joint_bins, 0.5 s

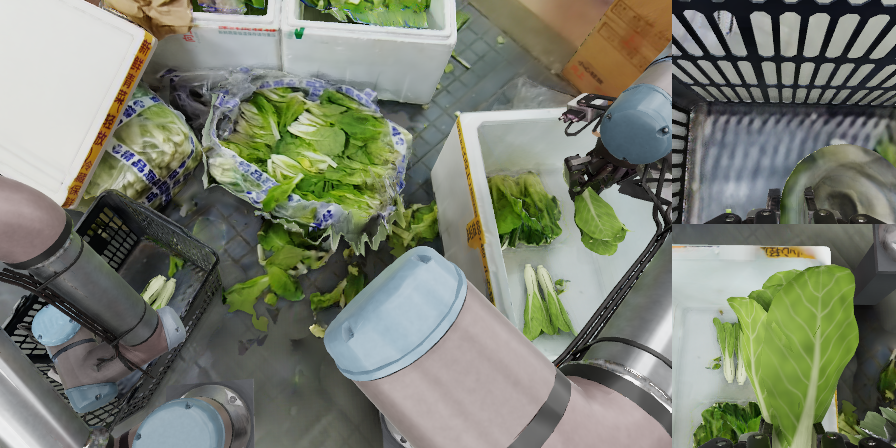R joints 39 -95 106 -93 -99 -51, 332 -466 557, -19 0 -98, -1 100 0, 27. L joints 118 -36 149 -199 -82 61, 166 475 98, -11 8 -99, 54 84 1, 18. Camera 72 3 1272, 31 -7 -95, -8 -100 5

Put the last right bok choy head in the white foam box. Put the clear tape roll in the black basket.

128 128 128 128 128 128 78 128 127 128 129 128 128 0
